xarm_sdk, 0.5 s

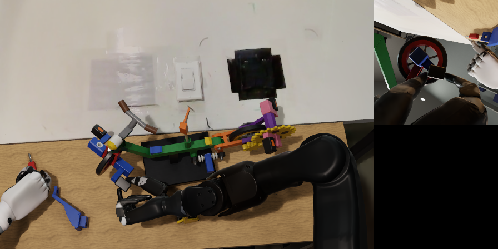R 387 123 131, 75 59 -31, -67 68 -31, 21, tips 15 89 169, 14 128 188, 6 91 124, -8 97 116, -31 110 118. L 457 350 34, 75 17 -63, 24 -97 2, 37, tips -12 93 164, -12 151 170, -3 110 116, 11 112 111, 35 114 109. Camera 139 15 1118, 35 -4 -94, -12 -99 0
right.set_servo_cartesian([387.3, 122.5, 131.3, -135.8, 64.0, -94.5])
right.set_gripper_position(188)
right.move_thumb(14.7, 89.1, 168.6)
right.move_index(13.5, 128.5, 188.3)
right.move_middle(6.2, 91.4, 123.9)
right.move_ring(-8.5, 96.9, 116.3)
right.move_little(-30.5, 110.3, 118.3)
left.set_servo_cartesian([457.5, 350.3, 33.8, 177.8, -50.6, 15.9])
left.set_gripper_position(334)
left.move_thumb(-12.3, 92.7, 163.7)
left.move_index(-12.4, 151.5, 170.3)
left.move_middle(-3.3, 110.4, 115.7)
left.move_ring(10.9, 112.1, 111.1)
left.move_little(34.5, 113.6, 109.3)

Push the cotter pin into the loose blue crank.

right.set_servo_cartesian([385.4, 122.1, 129.1, -136.1, 63.8, -94.4])
right.set_gripper_position(0)
right.move_thumb(14.8, 88.7, 168.8)
right.move_index(13.5, 128.2, 188.2)
left.set_servo_cartesian([473.2, 353.2, 18.0, 178.0, -50.6, 15.5])
left.move_thumb(-12.2, 93.3, 163.6)
left.move_index(-12.3, 150.6, 170.2)
